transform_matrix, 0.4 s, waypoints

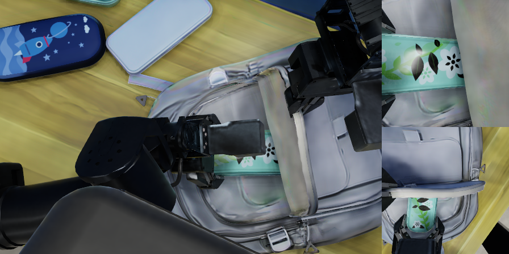R 353 -60 220, -32 6 -94, -54 81 23, 6. L 256 16 74, 18 -37 -91, -90 -44 0, 79. Camera 156 14 914, 15 7 -99, 43 -90 0
right matrix: -0.779 -0.537 -0.324 0.353 -0.582 0.811 0.057 -0.060 0.232 0.233 -0.944 0.220; gripper: 0.006
left matrix: 0.406 -0.896 0.182 0.256 -0.814 -0.445 -0.373 0.016 0.415 0.003 -0.910 0.074; gripper: 0.079

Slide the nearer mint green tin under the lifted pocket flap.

right matrix: -0.779 -0.537 -0.323 0.353 -0.582 0.811 0.056 -0.061 0.232 0.232 -0.945 0.220; gripper: 0.000
left matrix: 0.397 -0.897 0.195 0.266 -0.806 -0.442 -0.394 -0.004 0.440 -0.001 -0.898 0.071; gripper: 0.096
